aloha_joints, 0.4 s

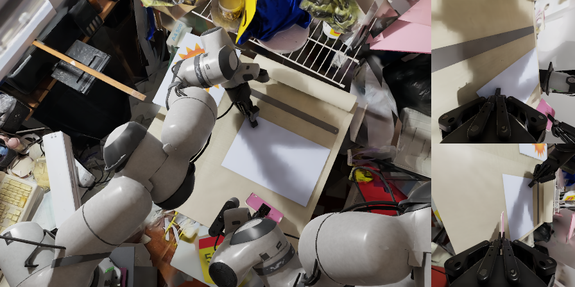R joints 46 -2 34 -160 -43 130 64, 159 -127 87, 49 -36 -79, 62 -49 61, 3. L joints 124 -69 -144 -65 -73 93 47, 471 -132 15, -55 -40 -74, -59 -44 68, 0. Camera 3 14 1207, 32 -1 -95, -3 -100 0
[2.166, -1.198, -2.513, -1.142, -1.266, 1.615, 0.813, 0.00, 0.797, -0.030, 0.601, -2.786, -0.758, 2.269, 1.111, 0.03]

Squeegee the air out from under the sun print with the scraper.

[2.172, -1.225, -2.515, -1.117, -1.273, 1.635, 0.806, 0.00, 0.796, -0.049, 0.599, -2.807, -0.752, 2.292, 1.083, 0.00]
